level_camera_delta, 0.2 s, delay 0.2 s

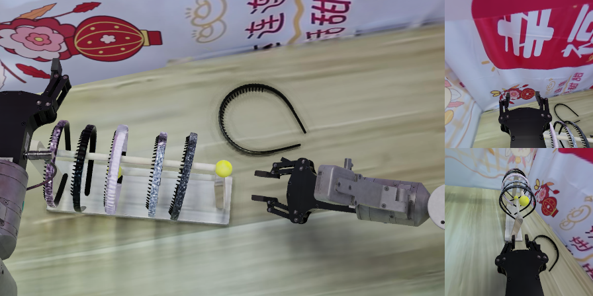R 60 919 291, -91 35 22, 13 -27 95, 27. L -228 694 356, -1 24 97, 100 0 1, 71. Camera 1026, 0 93 36, 100 0 0

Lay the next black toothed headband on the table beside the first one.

R476492442514491536502
